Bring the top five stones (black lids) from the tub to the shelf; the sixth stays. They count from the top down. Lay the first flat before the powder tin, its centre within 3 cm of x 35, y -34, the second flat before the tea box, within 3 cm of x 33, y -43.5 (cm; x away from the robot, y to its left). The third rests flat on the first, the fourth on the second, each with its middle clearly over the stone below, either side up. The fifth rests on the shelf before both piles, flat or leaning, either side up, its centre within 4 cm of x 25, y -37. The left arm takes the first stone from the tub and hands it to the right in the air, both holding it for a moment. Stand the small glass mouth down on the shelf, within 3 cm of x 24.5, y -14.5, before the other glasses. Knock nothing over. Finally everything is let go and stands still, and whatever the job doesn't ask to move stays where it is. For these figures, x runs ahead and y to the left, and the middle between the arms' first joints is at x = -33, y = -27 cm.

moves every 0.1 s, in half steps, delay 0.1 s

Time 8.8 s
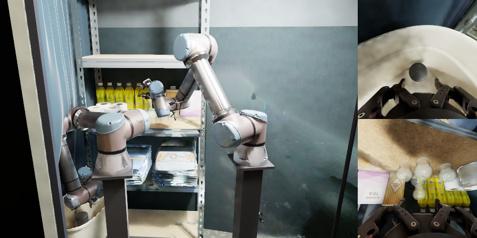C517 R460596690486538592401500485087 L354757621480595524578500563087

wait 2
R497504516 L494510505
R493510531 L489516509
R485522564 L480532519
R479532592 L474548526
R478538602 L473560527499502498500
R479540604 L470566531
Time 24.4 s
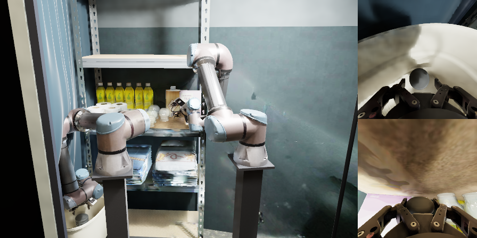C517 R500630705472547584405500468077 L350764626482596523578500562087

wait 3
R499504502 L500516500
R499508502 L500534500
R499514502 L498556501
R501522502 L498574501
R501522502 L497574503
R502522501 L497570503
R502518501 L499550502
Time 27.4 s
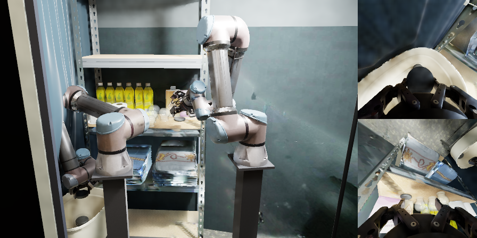C517 R500614654468566568409500458087 L357727617482596522578500562078

R499498483 L498482499
R500500492 L498490501
R499502496 L496492501
L496494501
L496496501
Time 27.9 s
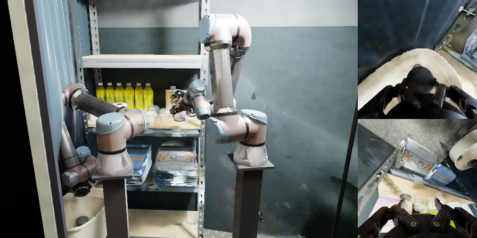C517 R500613652469566568409500458087 L358726616482596522578500562078

L498498501
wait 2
R503498490492496498500 L509484505502502501490
R507494483485492494500 L521470508502504501490
R514484467474484488500 L548438514502510501490
R522476454465480483500 L573410522502514501490
R535464446457474477500 L602376528501520502490
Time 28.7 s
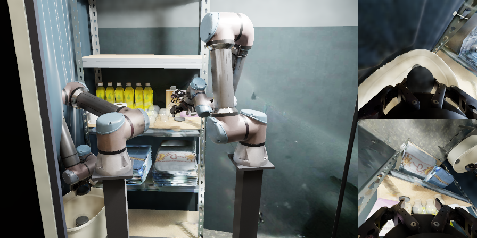C517 R501613648468574559412500453087 L362719618483596523580500560078

R546454438454472474500 L623350535503524503490
R573438436452470471500 L637332539503526503490
R597424435455470470500 L645322539505528504490
R628408440459472471500 L651318539505528504490
R652398445464472473500 L654318538504530501490
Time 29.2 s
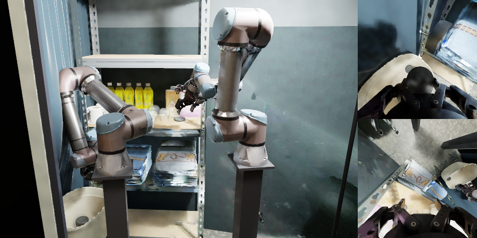C517 R511605640473589537419500441087 L380697623484595527587500550078

R673394453470474476500 L659322539506532502490
R685394459475476480500 L664326539506532502490
R695398470479480485500 L674334539506536502490
R701404479484482489500 L680342541508538502490
R704412488492484493500 L690352542510542503490
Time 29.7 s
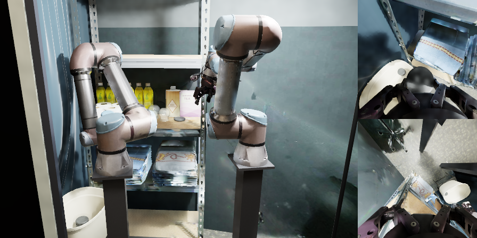C517 R538591635480596520427500432087 L404671630488594532594500534078

R706420497495484496500 L696362542510546503490
R692430501499486498500 L704374542511550503490
R676438505500488500500 L711384542512552502490
R641450504500490500500 L717392542514556502490
R610460504500492500500 L719396542515556500490
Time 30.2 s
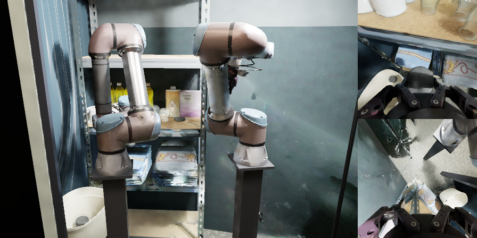C517 R566580635481597516432499426087 L433651637496592540600500510078

R572472503 L722400546517558499490
R545482503 L722400547515558498490
R525490501 L719406557516556496490
R512494502 L716412567516554496490
R506496502 L706422587514550496490
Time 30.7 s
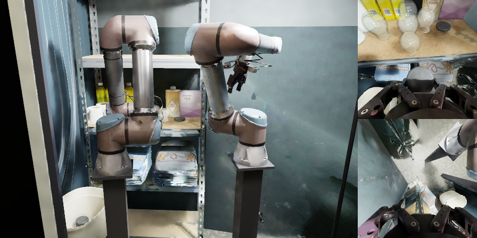C517 R575577635480597516434499425087 L466637645509588546598500480078

R504498501 L697432603514548496490
R503498503 L680446623511542497490
R503498503 L668460636509538497490
L651472650507532496490
L640480659507528496490
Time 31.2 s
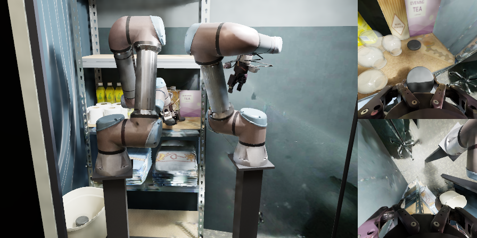C517 R575577635480597516434499425087 L493628662522585549591500459078

R501496502 L631488662505526497490
L626492665505524497490
L622504658498524501490
L620514651490522505490
L616526637480520513490
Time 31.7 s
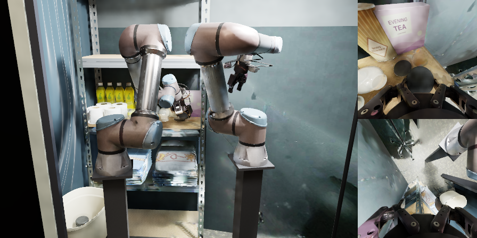C517 R575577635480597516434499425087 L512626686529584547585500447078

L611538623471518519490
L590550596468514522490
L570558573468510524490
L548560548471506521490
L531560530475504520490
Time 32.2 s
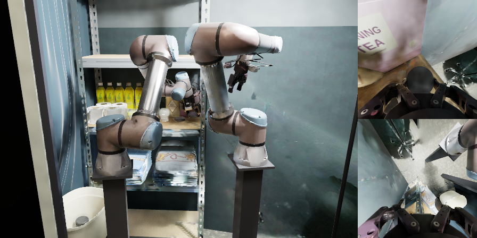C517 R575577635480597516434499425087 L526632702523592532581500441078

L520546518481502513490
L512532510489502509490
L507520504493500504490
L504512501
L502508501
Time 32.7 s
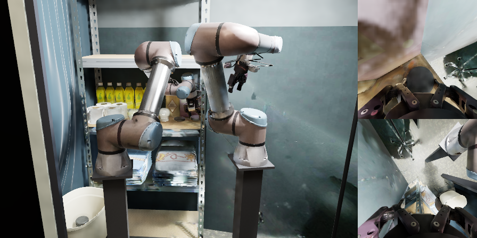C517 R575577635480597516434499425087 L528637705518595525580500440078

L502506501
L502504501
hold
hold
hold
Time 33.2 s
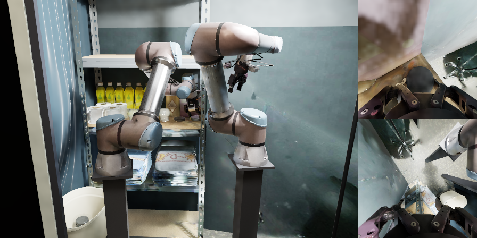C517 R575577635480597516434499425087 L528638705518595524580500441078

hold
L501502498500500500514
L501504498500500500510
L501504498500500500510
L501504498502500501510
L497488495507500496509
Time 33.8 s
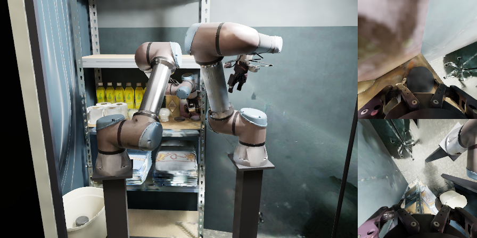C517 R575577635480597516434499425087 L528638705518595524580500441088

L495470490512500493500
L478452475521498485500
L463430462529496479500
L436432435534492477500
L416434410537488475500
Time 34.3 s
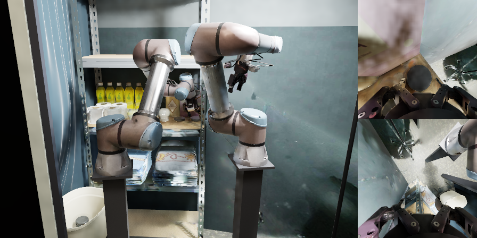C517 R575577635480597516434499425087 L526633701524591533581500441087

L396448379531484480500
L382460356525482485500
L372476334515478492500
L366488320507476496500
L359500314500474500500
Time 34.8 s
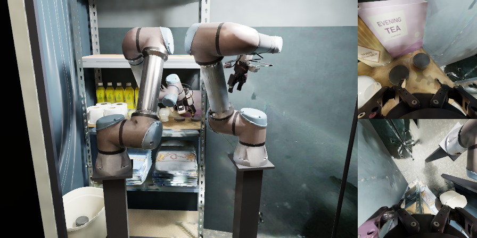C517 R575577635480597516434499425087 L510627682528584547586500449087

L356508311495472503500
L343520321493468504500
L333530331491464503500
L318544354490458505500
L309556372488454505500
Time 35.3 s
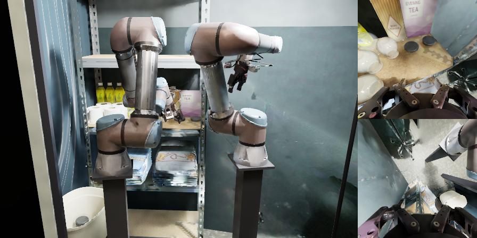C517 R575577635480597516434499425087 L484631653518586547594500465087

L299568398488450505500
L291578417486446504500
L289584431487444502500
L287590438485444502500
L286594442485444502500
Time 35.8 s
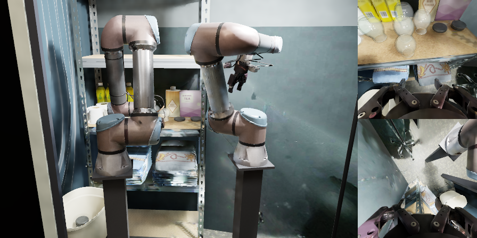C517 R575577635480597516434499425087 L456641642505589545599500489087

L284594446485444500500
L286600447485444500500
L290606448486446498500
L297616448486448498500
L303626447488452498500
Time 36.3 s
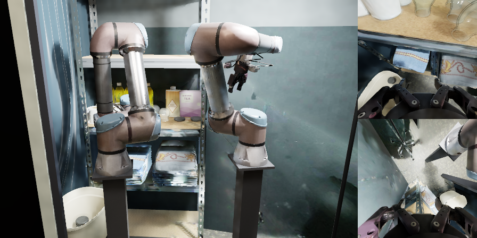C517 R575577635480597516434499425087 L424656635493593537598500518087

L311638448489456497500
L317646449490458497500
L325656450492462498500
L333664450494464498500
L340670450494468498500
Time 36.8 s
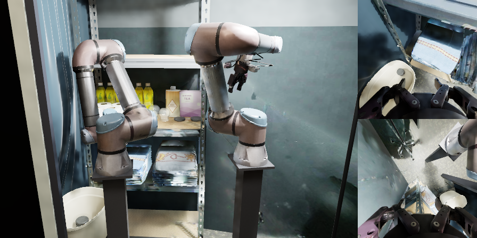C517 R575577635480597516434499425087 L396678628487595530592500539087

L343674451494470498500
L347676452495470496500
L349678453495470496500
L358682460497472497500
L366684466497476497500
